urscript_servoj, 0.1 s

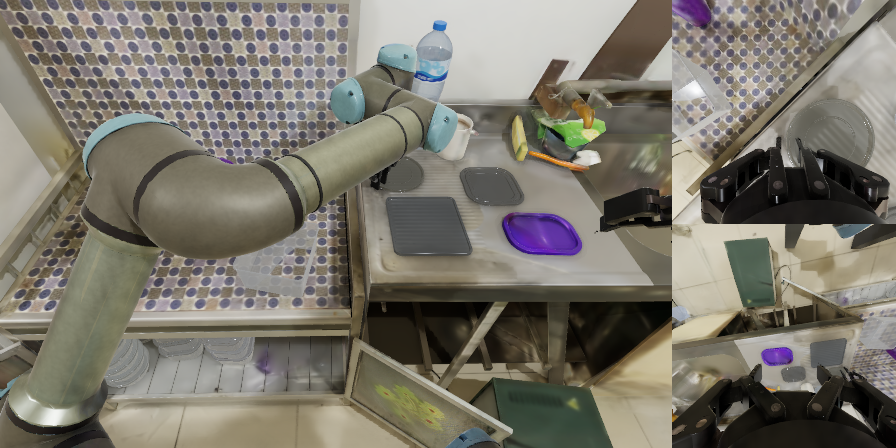R joints 46 -126 111 -96 -70 -40, 383 -362 422, 48 2 -87, -1 100 2, 88. L joints 56 -47 53 -96 -90 92, 717 -22 173, 0 0 -100, 81 -58 0, 24. Camera 3 -8 773, 67 9 -73, 15 -99 2
servoj([0.7942, -2.2007, 1.9332, -1.6828, -1.2144, -0.6971]) # right
rq_move(0) # right
servoj([0.9761, -0.8210, 0.9286, -1.6788, -1.5707, 1.6054]) # left
rq_move(184) # left

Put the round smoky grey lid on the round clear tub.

servoj([0.9759, -0.8204, 0.9319, -1.6835, -1.5703, 1.6050]) # left
rq_move(182) # left
